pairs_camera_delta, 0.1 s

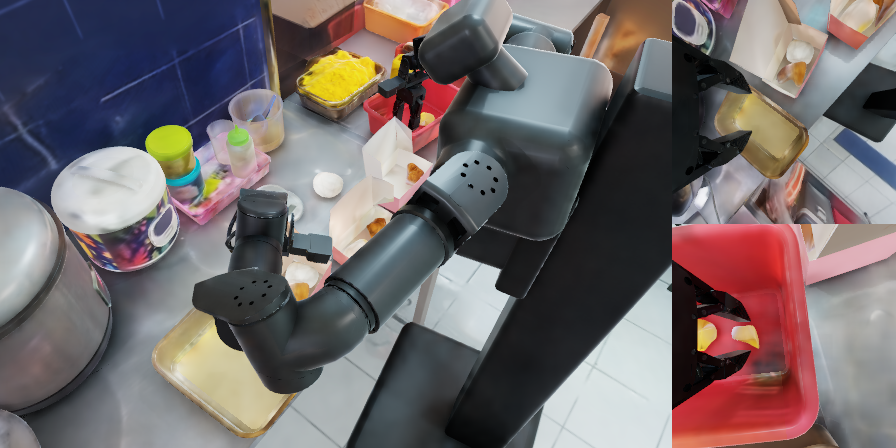R 227 -325 1686, -5 65 75, -59 -63 51, 54. L -166 159 1061, -18 67 72, 1 73 -68, 67. Camera 1132, 0 -63 -78

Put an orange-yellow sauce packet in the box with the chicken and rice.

R: position x=+0 y=+4 z=+3 rotation rx=+0.1 ry=-0.1 rz=+0.0 grip=+1 | L: position x=+0 y=+0 z=+0 grip=+1
